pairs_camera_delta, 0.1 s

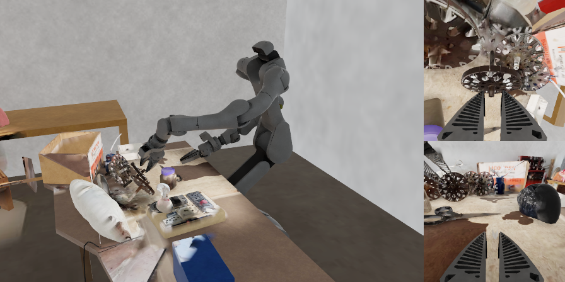R -166 113 2161, -87 46 -17, -34 -32 89, 26. L -338 132 1884, -43 62 66, -65 -72 25, 35. Base. Camera 868, 0 -94 -34

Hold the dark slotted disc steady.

R: position x=-4 y=+1 z=+1 rotation rx=+0.0 ry=+0.3 rz=+0.0 grip=-1 | L: position x=-2 y=+3 z=+3 rotation rx=-0.1 ry=+0.0 rz=+0.0 grip=+1 | base forward=+0 left=+0 turn_left=+0.0
